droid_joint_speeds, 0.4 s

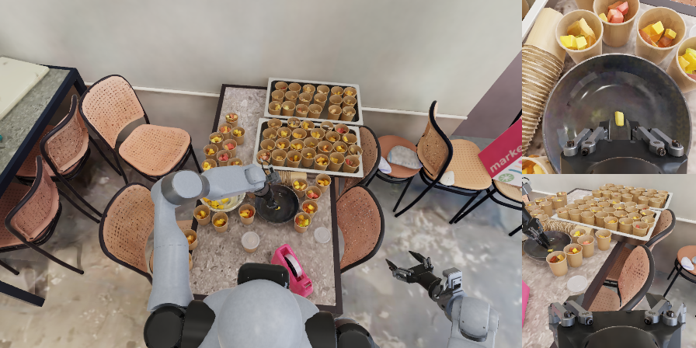R joints -132 49 109 122 50 -36 -54, 300 -455 262, 75 29 -60, 37 -93 1, 90. L joints 140 79 -74 -70 -93 28 21, 580 -42 43, 13 -35 -93, -94 -34 0, 24. Camera -101 6 1298, 56 2 -83, 7 -100 2

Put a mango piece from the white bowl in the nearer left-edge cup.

[0.00, 0.00, 0.00, 0.00, 0.00, 0.00, 0.00, 0.00, -0.15, -0.12, 0.01, -0.14, 0.02, 0.03, 0.06, 0.72]
